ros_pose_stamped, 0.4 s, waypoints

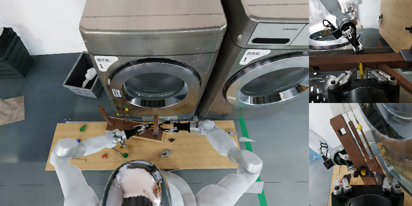R 487 -83 315, 14 97 -22, 88 -22 -41, 62. L 498 -10 315, 35 -94 -1, 0 1 -100, 19. Camera 41 -41 1491, 47 1 -88, -3 -100 -2
right_pose: {position: {x: 0.4869, y: -0.0827, z: 0.3152}, orientation: {x: -0.688, y: -0.369, z: -0.374, w: 0.501}}
right_gripper: {position: 0.0625}
left_pose: {position: {x: 0.4977, y: -0.0104, z: 0.3150}, orientation: {x: -0.122, y: 0.700, z: -0.693, w: 0.126}}
left_gripper: {position: 0.0193}

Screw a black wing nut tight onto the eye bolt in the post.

right_pose: {position: {x: 0.4871, y: -0.0817, z: 0.3138}, orientation: {x: -0.687, y: -0.370, z: -0.374, w: 0.501}}
right_gripper: {position: 0.0220}
left_pose: {position: {x: 0.4977, y: -0.0104, z: 0.3150}, orientation: {x: -0.123, y: 0.700, z: -0.692, w: 0.126}}
left_gripper: {position: 0.0201}
